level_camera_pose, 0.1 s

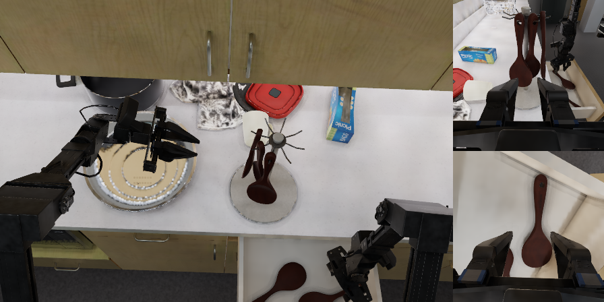R 340 1106 169, 13 99 -7, 37 -11 -92, 59. L -58 778 418, 98 20 -9, -9 -1 -100, 29. Camera 1021, 2 88 47, 100 -2 0
R585777292513599493537489408059 L485694355598520491491499400029

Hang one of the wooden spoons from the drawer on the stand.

R585777291513599492536488408060
